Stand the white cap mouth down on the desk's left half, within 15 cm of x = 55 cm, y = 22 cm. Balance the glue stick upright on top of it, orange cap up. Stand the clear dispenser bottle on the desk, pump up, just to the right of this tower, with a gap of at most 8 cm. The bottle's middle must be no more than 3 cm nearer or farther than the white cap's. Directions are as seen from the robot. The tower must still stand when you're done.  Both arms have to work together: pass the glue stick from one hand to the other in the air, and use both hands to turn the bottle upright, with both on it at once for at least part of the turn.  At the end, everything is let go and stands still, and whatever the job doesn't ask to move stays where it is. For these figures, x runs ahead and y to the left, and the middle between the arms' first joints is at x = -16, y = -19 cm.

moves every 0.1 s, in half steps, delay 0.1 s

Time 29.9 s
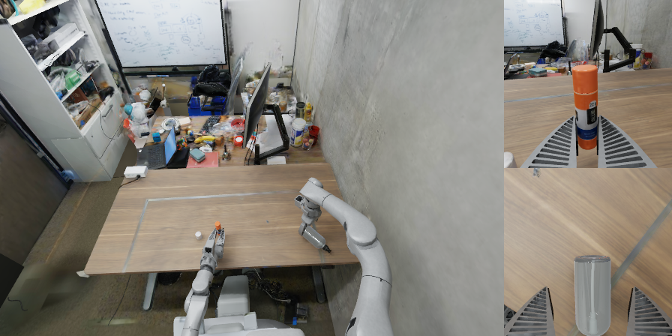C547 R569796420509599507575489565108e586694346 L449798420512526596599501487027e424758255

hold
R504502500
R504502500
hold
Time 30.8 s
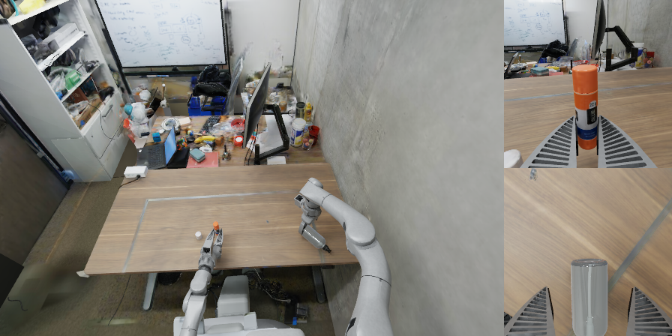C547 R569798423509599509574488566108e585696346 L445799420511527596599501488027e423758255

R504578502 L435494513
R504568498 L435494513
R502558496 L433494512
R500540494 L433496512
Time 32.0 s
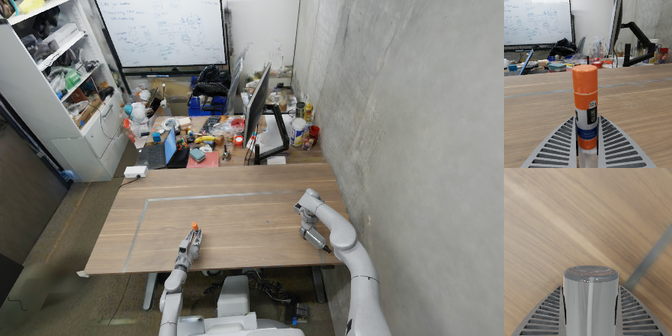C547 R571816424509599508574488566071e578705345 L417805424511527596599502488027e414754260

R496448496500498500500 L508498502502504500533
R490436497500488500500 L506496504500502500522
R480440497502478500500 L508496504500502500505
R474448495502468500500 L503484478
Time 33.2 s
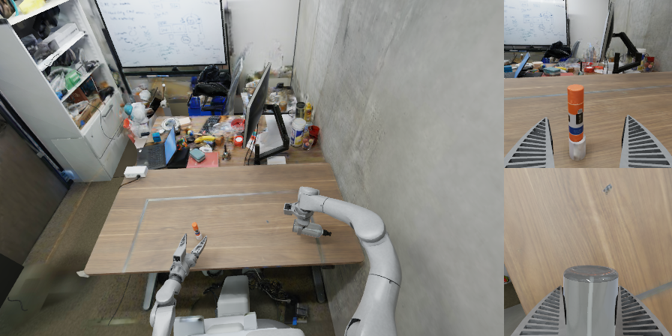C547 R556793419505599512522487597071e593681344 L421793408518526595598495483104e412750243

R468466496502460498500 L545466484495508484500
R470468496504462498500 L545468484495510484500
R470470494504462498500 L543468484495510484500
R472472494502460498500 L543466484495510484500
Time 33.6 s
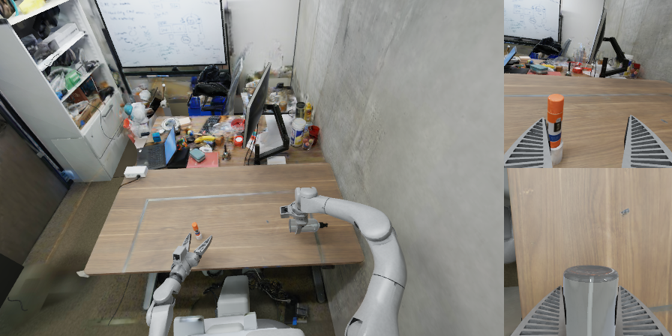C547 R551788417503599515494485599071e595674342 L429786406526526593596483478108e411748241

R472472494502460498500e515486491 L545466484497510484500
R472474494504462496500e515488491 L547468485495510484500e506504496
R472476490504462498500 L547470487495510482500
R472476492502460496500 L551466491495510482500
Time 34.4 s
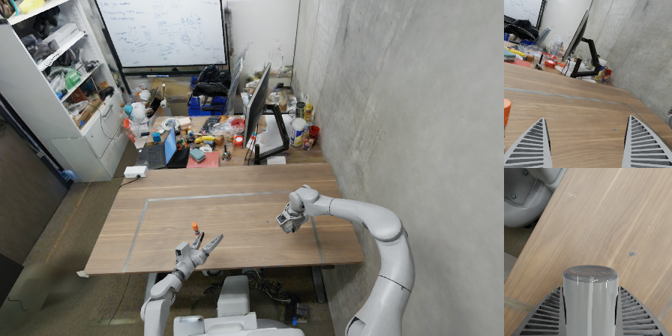C547 R541780414498598520442483580071e599668340 L446774401544525586586459468108e411749242

R480486493506460494500e508496494 L548470497493510484500
R478486495506462496500e506500496 L550472499493510482500
R478490493504462494500 L550474499493510482500
R478492493504462494500 L550478501491510483500
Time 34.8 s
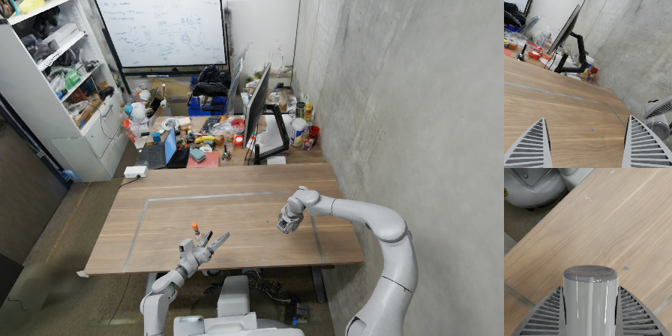C547 R537778413496597523422483560071e600667339 L456769400553523582577447465108e412750246

R478488497504462494500 L552480501489510483500
R480488497506462494500 L556480503489510481500
R480488499506462494500 L556484505491512481500
R480490495506462494500 L556486507491512483500
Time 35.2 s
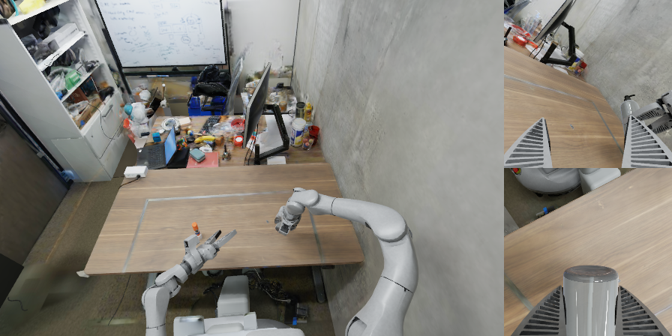C547 R533777411494597525408485536071e600665338 L466766400561522576568436465108e413752253

R482492497506462494500e500502500 L556486507489512483500
R482496497506462492500e500506502 L558488509489512483500
R480500495506462492500 L555490511489512483500e492496546
R482504493506462492500 L555492513489510485500e486490545
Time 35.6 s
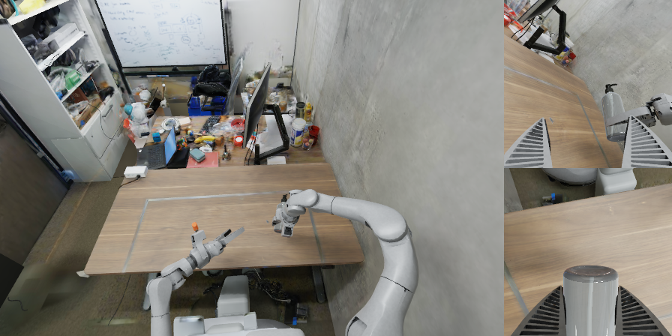C547 R530776411492596528401489508071e599665339 L478764401569520569557425465108e415754262

R480502493506462492500 L545498516489508487500
R482500491508462492500 L547498519489510487500
R484500493508462492500 L551500517489512485500
R484500493506464492500 L551500519489510485500e487484551
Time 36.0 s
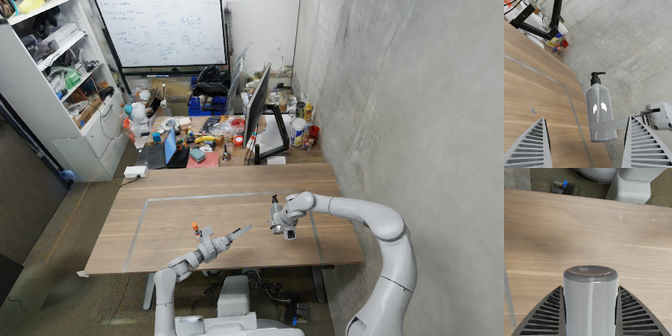C547 R527776410489595531402495481071e598664339 L488765404576519563547418469108e414753271

R486500495507464490500 L553502519489510487500e483480551
R486500495508466492500e498504502 L533508526490508491500
R486500495506470494500e502506500 L531502522492508492500
R486502491504476496500 L531496514494506492500
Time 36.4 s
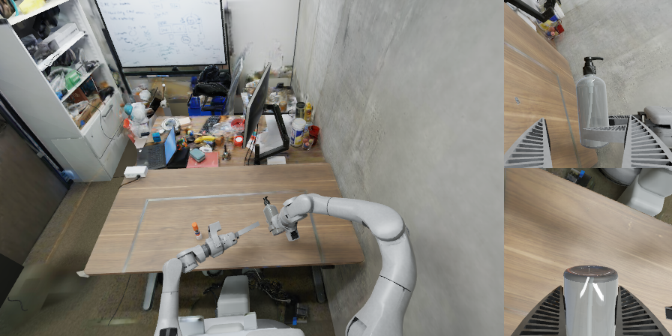C547 R525776409487593533410503457071e597663339 L497767407581518556538412473108e413750280

R492502494502488498500 L522494505498504494500e489486519
R492500496500490498500 L520496503498504494500e483482517
R492498500502488498500 L509498511496502496500
R492498502502488498500 L511496511
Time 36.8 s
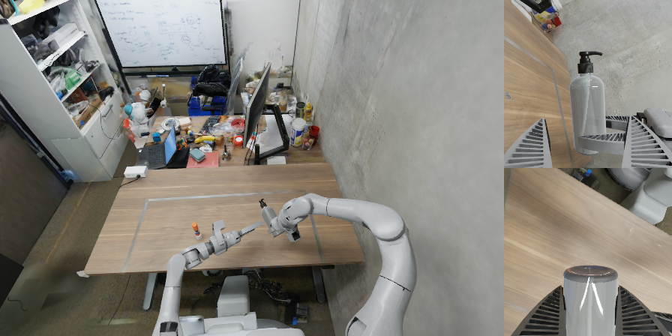C547 R524777408486593533415506448071e597663339 L502768409583516553534409474108e412748285

R492498498502490498500 L514496507498504498500
R492496500502492498500 L514498503498504496500e493488518
R490496499502492500500 L514496503
R492496502502492500500 L508496506498502498500
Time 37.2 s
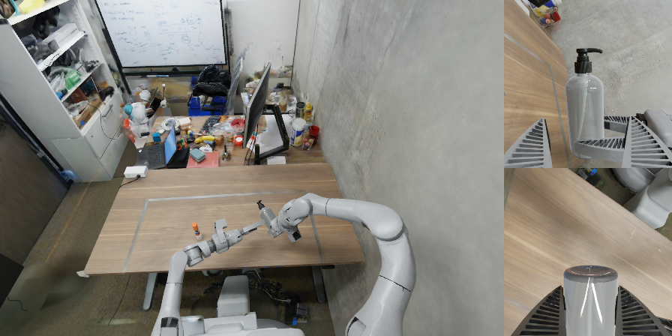C547 R523778408485593533419508442071e597663340 L504768410585516551532408475108e412747288

R494496502502492498500 L510496505
R494494502 L508496502
R494494502 L506496498
R494494504 L506496498e492492504
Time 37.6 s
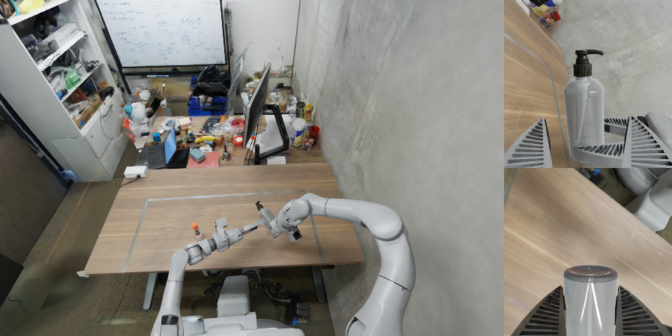C547 R523778408485593533421509439071e596663340 L505768411585515551531408476108e411746290

R496494504 L506496496e492492504
R496494504 L498494502
R498494502 L500494502
L502496500
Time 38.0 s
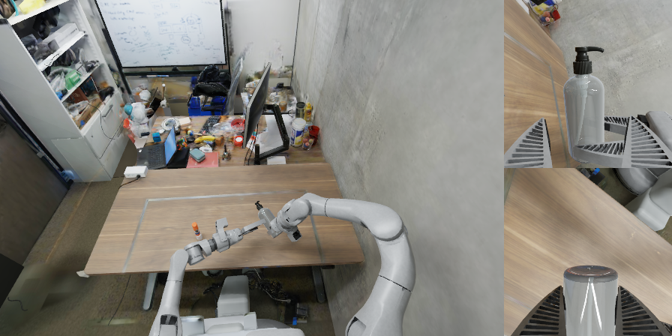C547 R523777408485593533421509439071e596663340 L505768411585515550531408476108e411745290

hold
hold
hold
hold
hold
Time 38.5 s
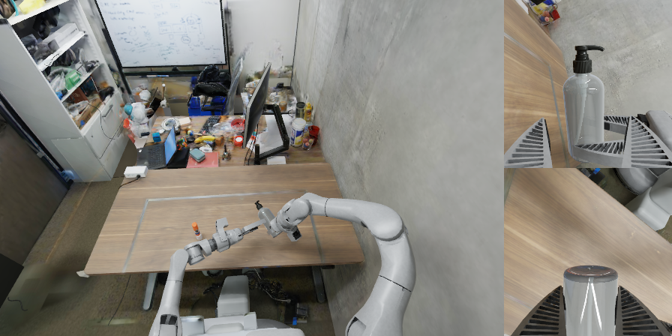C547 R522777408485593533421509439071e596663340 L505768411585515550531408476108e411745292

hold
L519506521496504498500
L538510542494510498500
L546508547498508500500
L548500541
L543502528
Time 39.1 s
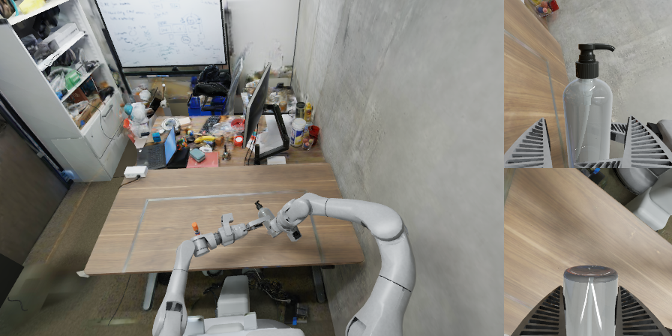C547 R522777408485593533421509439071e596663340 L513770417588516546529407477108e414742301

L533502520
L515502511500500500460
L504502504500500500460
L500504500500500500477
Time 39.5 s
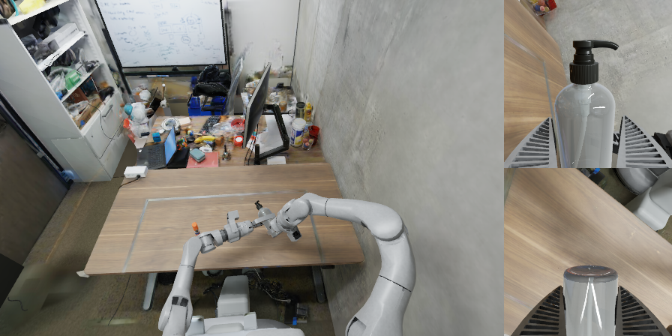C547 R522777408485593533421509439071e596663340 L518771420588516546529407477084e418741305

L502502498500500500492
L502502500500500500492
L500502500500500500492
L500502498
hold
R498506504506498506500 L500502502504498506490
R496508508511496513500 L498504504509496511490
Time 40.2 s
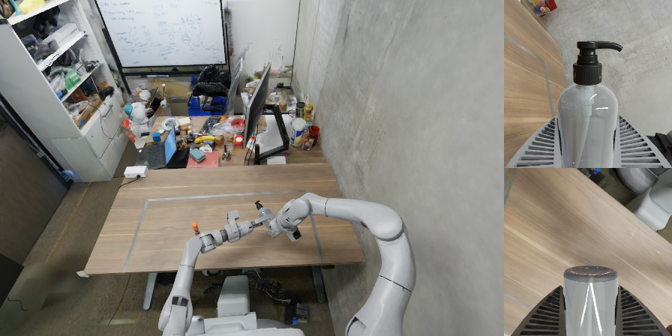C547 R523777408484593534421509439071e597663339 L518771421587516546529407476076e417742305

R491516512517496521500 L496506506517496519490
R487522515521494525500 L494510506523494525490
R487524515524494529500 L496510506525494527490
R487524513524494529500 L496510506525494525490
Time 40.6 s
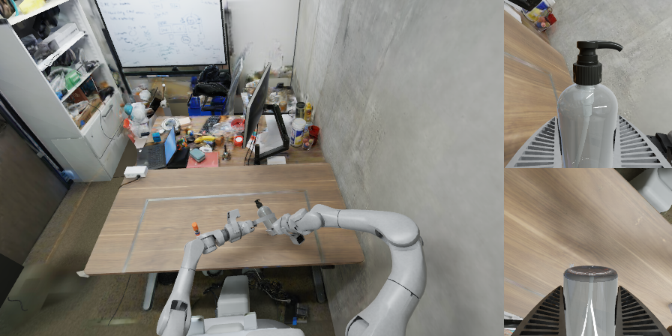C547 R521779412470584546424508436071e608670334 L517771423583521552543416466076e416743302

R485522515522496529500 L496508506525494525490
R485520515522496529500 L496508506525492527490
R485520515522494529500 L496508506525492527490
R485520515522494529500 L496508504525494525490
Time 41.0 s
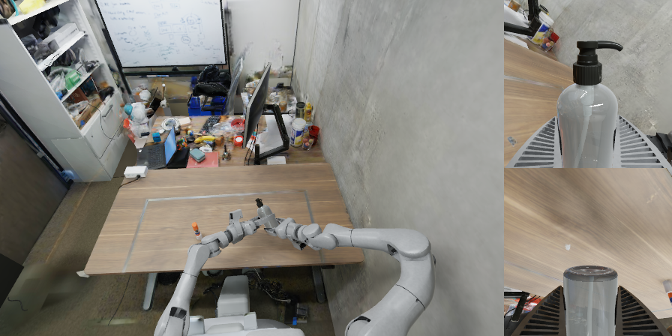C547 R518782416453567558426506433071e618682326 L515772426575526561560434454076e415745297

R483520515522494529500 L496508506525494525490
R485522515522494529500e505582478 L496510504523494525490
R483522515522492529500e495588484 L496510504523492525490
R485522515523492527500 L498510504523492525490
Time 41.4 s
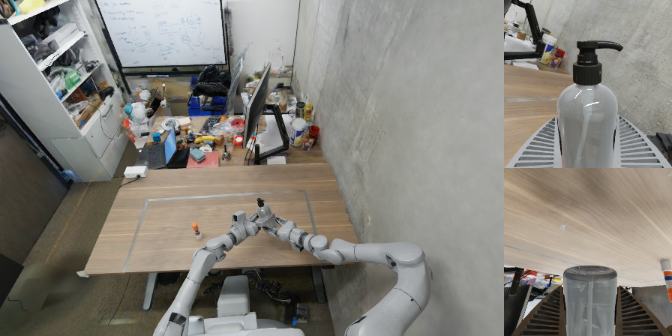C547 R515784421439545565429504430071e620696321 L514772428566527570573456448076e415746295

R485522515523494527500 L498510504523494525490
R483518515525494527500 L498508504523494525490
R481518515525494527500 L498510504523494525490
R481520515525494527500 L498510504523494525490
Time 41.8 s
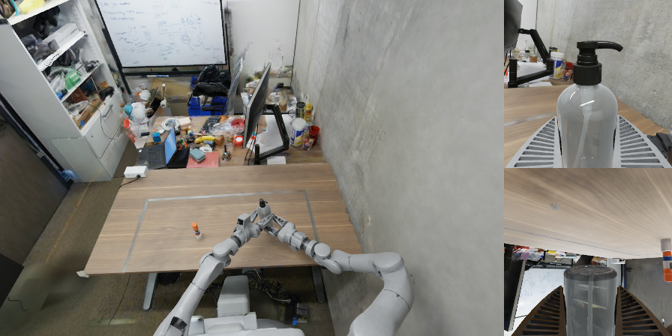C547 R511786426429521567432503427071e614714321 L512772431557525578582480447076e415747293

R485518509517496523500 L500510500519496521490
R490518503513496517500 L502510498513498515490
R494514500506498508533 L502506496506500506490
R498514496500502502533 L504506494
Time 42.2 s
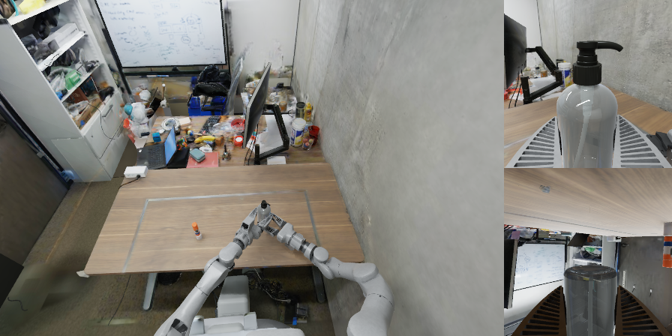C547 R508787429424502565435504424077e603731319 L511773432551522583585498448076e415747293

R500506498498502502519
R500506496
R500506496
R502504498
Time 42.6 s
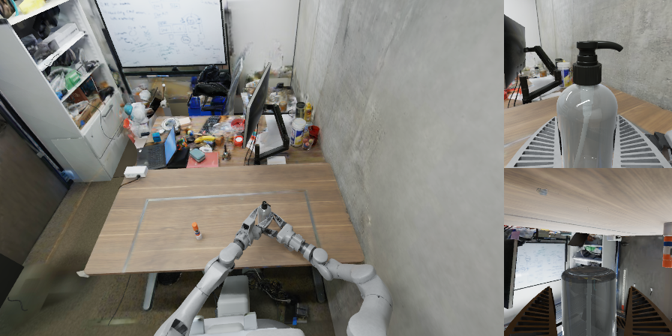C547 R508787429424501566435503424101e602733318 L512774432551522583585499448076e415747293

hold
R521502483
R542500466
R553502455
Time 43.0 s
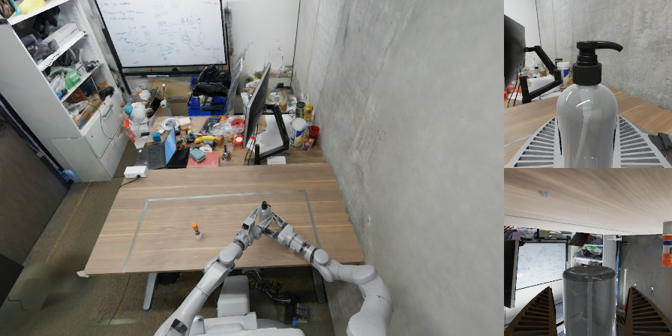C547 R510788427425501566434502425101e604732317 L512774431551522583585498448076e415747292

R552498459
R548488465 L472506498500488500490
R544482468e540482468 L444510497500478502490
R527460481e541472474 L430514494498474502490
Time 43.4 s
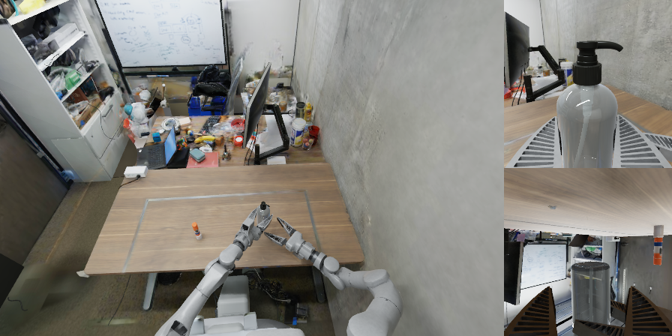C547 R520787418425501566434502425101e612729313 L508774431547522585588498452076e415748291

R519456491 L428518494498476502490
R508466498 L428520492498476502490
R504484504 L428518494500474502490e516522457
L430518494500474502490e520524459
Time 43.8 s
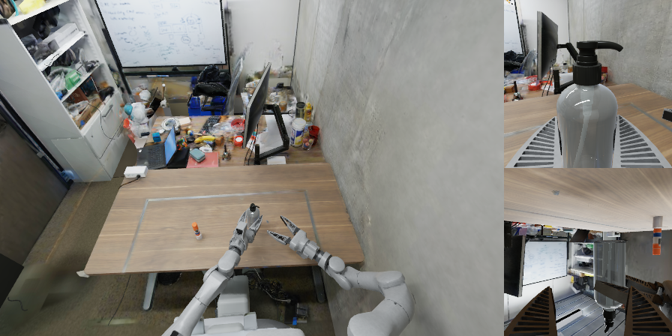C547 R523780416425501566434502425101e617724310 L494776430532523592595499468076e415751283

L432524490498474500490
L430522492500474502490
L430518494502474502490
L430518494500474502490
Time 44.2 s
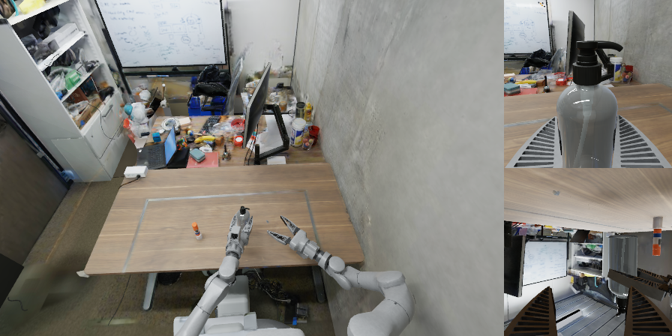C547 R523780416425501566434502425101e618724310 L481780429515523596599499485076e419755277

L426522494500474500490
L428522494502476500490
L428524494502476502490
L428524494502474502490
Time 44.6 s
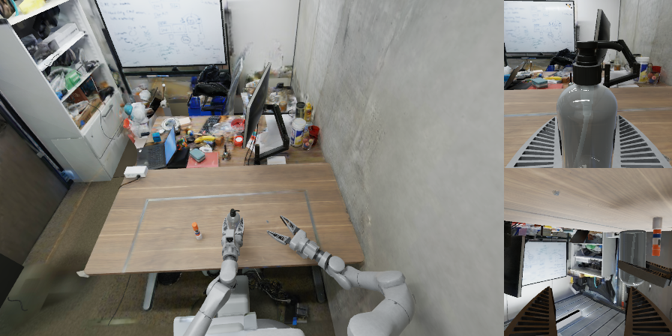C547 R522780416425501566434502425101e618724310 L468784428499523597600499502076e422757273

L426522494502474502490e531516486
L454514498502484500490
L464514496500486500490
L456514496502484502490
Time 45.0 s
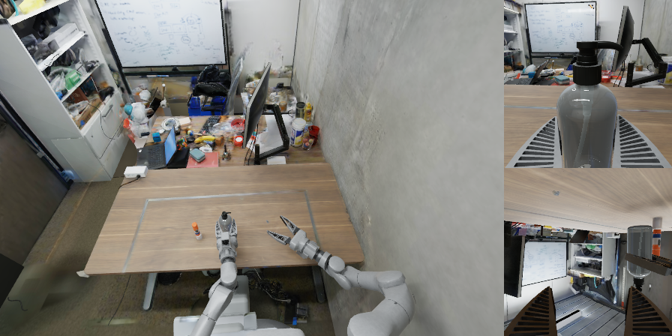C547 R522780416425501566434503425101e618724310 L457788427485522596599500515076e426759271

L454514498502484502490
L470508498500490500490
L476504499502492500490
L474504499502492502490
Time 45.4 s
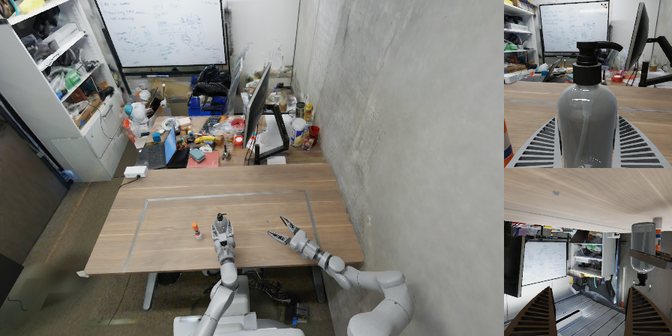C547 R522780416425501566434503425101e618724310 L451791426478521595597499523076e428760271

Re502506492 L472506498500492502490
Re502506492 L476504499500492502490
R502506494 L480502499502492502490
R498504496 L484500501502494502490
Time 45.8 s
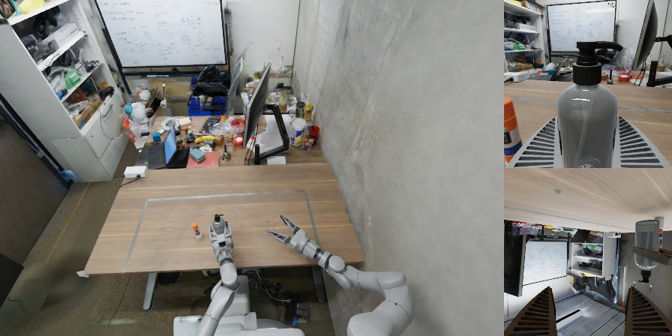C547 R523780417425501566434503425101e618724309 L447792425473521594596500528076e429760271

L486500501
L484500501502496500490
L482500501502494500490
L486500501
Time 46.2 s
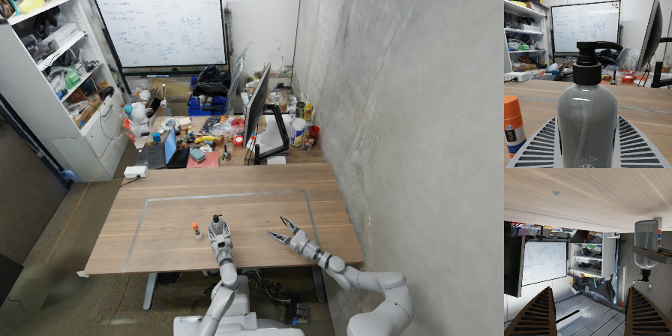C547 R522780416425501566434502425101e618724309 L445793425471521593595499530076e430760271

L490494501
L492494502
L492494502
L492494502
L492494502
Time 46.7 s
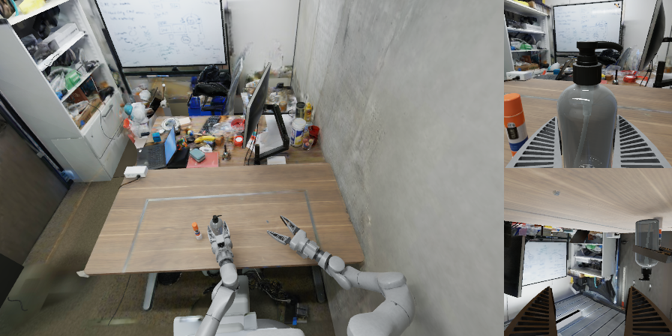C547 R523780416425501566434502425101e618724309 L444793425470521593595499531076e430760271

L496496502
L498498502
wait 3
L498516500498500500490
L496534500494500498490
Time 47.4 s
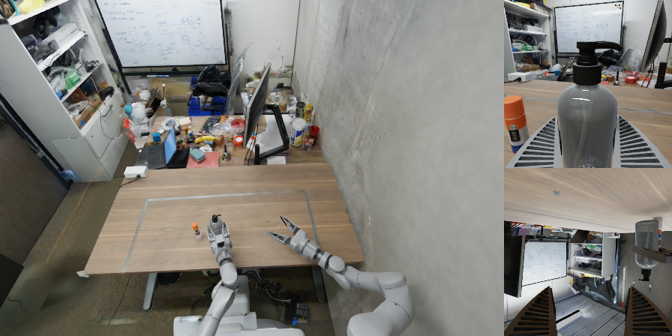C547 R523780416425501566434503425101e618724309 L443793425469520593595500531076e431760271

L500534500
L504526502
L506518502
L508514500
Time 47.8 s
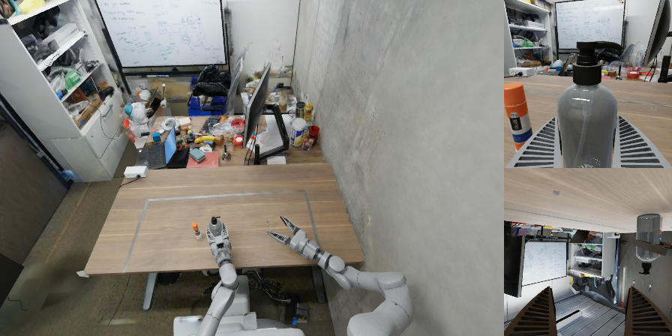C547 R523780416425501566434503425101e618724309 L442798425469522592595500532076e431760272

L508508500498502498527
L508504500498502498527
L508504500498502498519
L506506500498502500505
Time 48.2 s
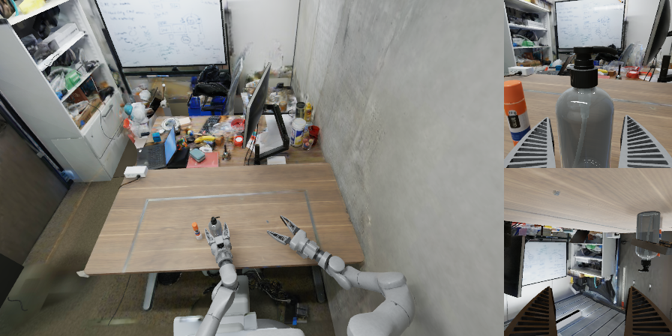C547 R523780416425501566434503425101e618724309 L442799425469522592595500532098e431760272

L504508500
L504506500
L502504498
hold
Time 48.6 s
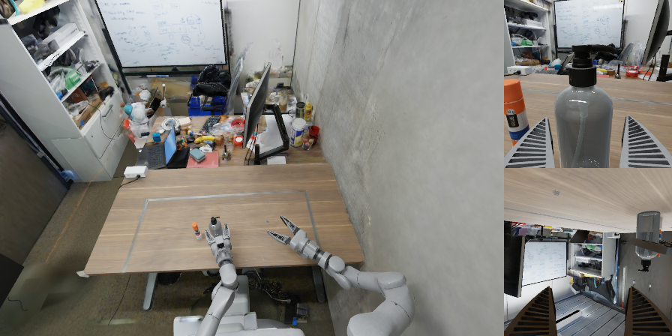C547 R523780416425501566434503425101e618724309 L443800426469523592595500531100e431760272

hold
L511492475
L519480449
L517470437
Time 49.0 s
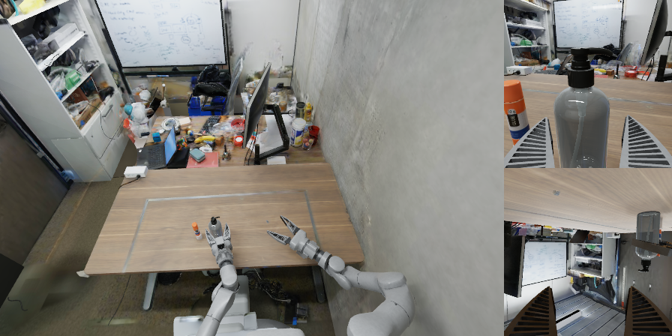C547 R523780416425501566434503425101e618724309 L444798423470523593595499531100e431761270

L515464437e509504438
L515460441e513504439
L517462441
L506476462
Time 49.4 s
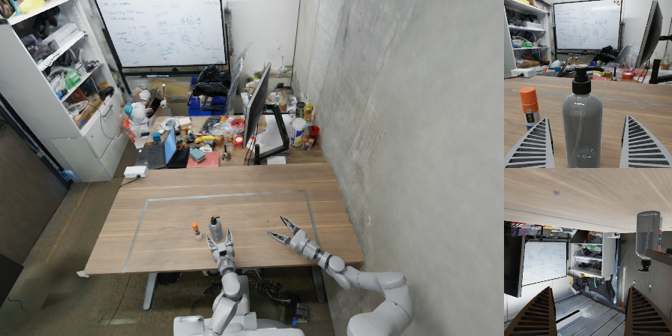C547 R523780416425501566434503425101e618724309 L448790412470523593595499531100e432761259

L501494484
L496500496
L494498498
L494498498
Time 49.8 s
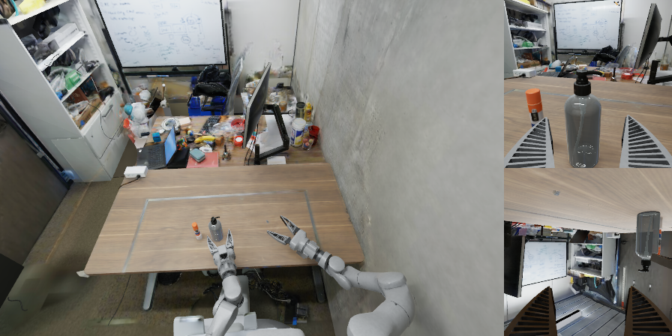C547 R523780416425501566434503425101e618724309 L449789408470524593595499531100e432761256

L496498498
hold
hold
hold
hold
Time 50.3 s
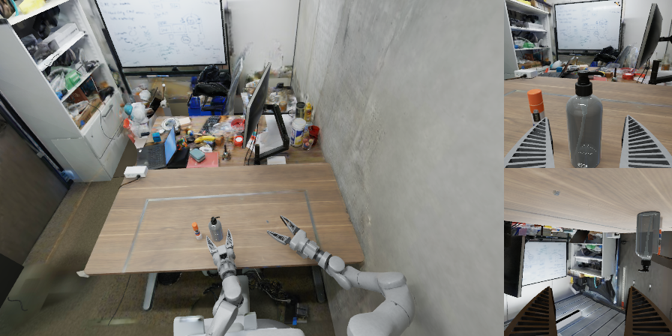C547 R523780416425501566434503425101e618724309 L449788408470523592595500531100e432761256

hold
hold
hold
hold
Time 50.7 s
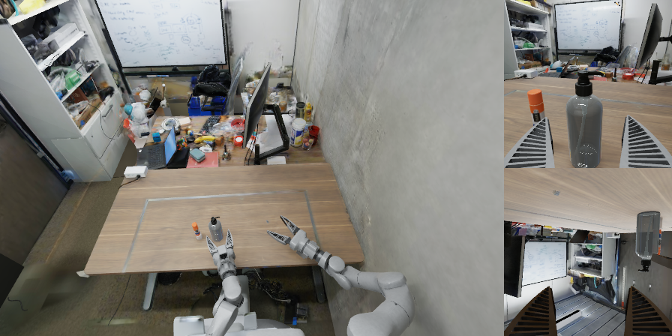C547 R523780416425501566434503425101e618724309 L449788408470523592595500531100e432761256

hold
hold
hold
hold
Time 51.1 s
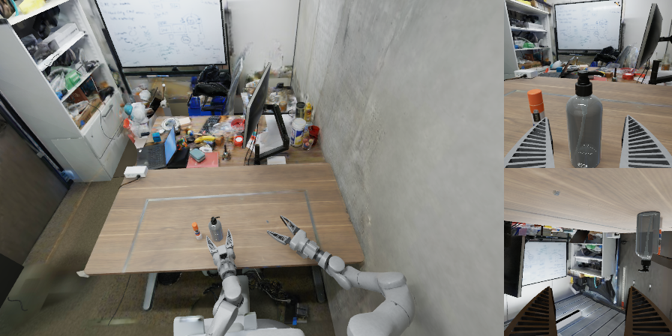C547 R523780416425501566434503425101e618724309 L449788408470523592595500531100e432761256

hold
hold
hold
hold
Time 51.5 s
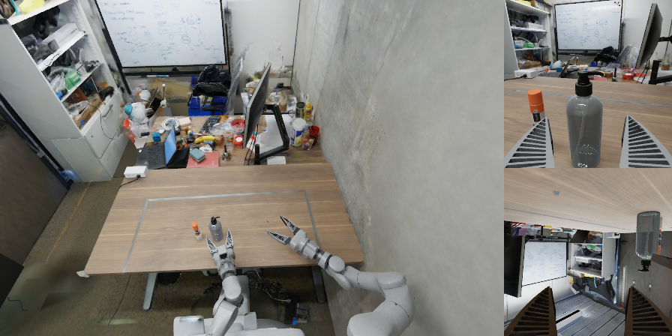C547 R523780416425501566434503425101e618724309 L449788408470523592595500531100e432761256

done
